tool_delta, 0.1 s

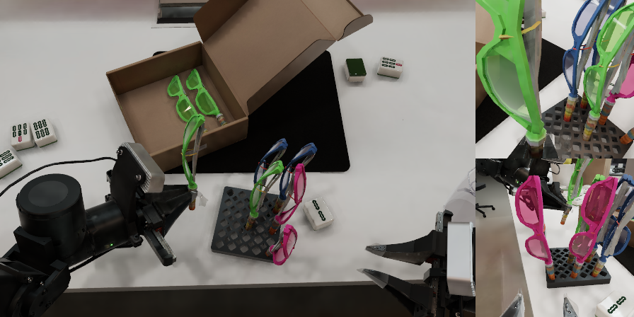R 171 498 148, -95 10 31, 31 -2 95, 28. L -71 513 248, 79 30 53, 59 -15 -80, 9. Camera 603, 0 86 51, 100 0 0

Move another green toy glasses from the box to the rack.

R500500500500500500500 L497532502482512518491
